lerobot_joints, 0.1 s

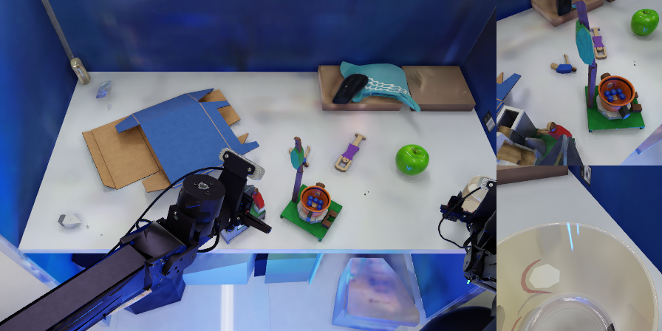R joints -34 108 42 46 -9 -5, 412 -553 67, 84 -41 -36, -42 -91 6, 76. L joints -44 92 72 -7 -4 0, 375 -23 223, 68 -56 -47, -63 -77 1, 0. Camera -6 3 854, 57 -3 -82, -6 -100 0
{"right_j1.pos": -33.6, "right_j2.pos": 107.8, "right_j3.pos": 42.0, "right_j4.pos": 45.8, "right_j5.pos": -8.8, "right_j6.pos": -5.0, "right_grip.pos": 87, "left_j1.pos": -44.0, "left_j2.pos": 92.1, "left_j3.pos": 71.5, "left_j4.pos": -6.6, "left_j5.pos": -4.1, "left_j6.pos": -0.2, "left_grip.pos": 0}

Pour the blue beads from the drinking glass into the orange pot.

{"right_j1.pos": -35.2, "right_j2.pos": 111.3, "right_j3.pos": 44.0, "right_j4.pos": 49.2, "right_j5.pos": -9.2, "right_j6.pos": -1.0, "right_grip.pos": 40, "left_j1.pos": -44.0, "left_j2.pos": 92.1, "left_j3.pos": 71.5, "left_j4.pos": -6.6, "left_j5.pos": -4.1, "left_j6.pos": -0.2, "left_grip.pos": 0}
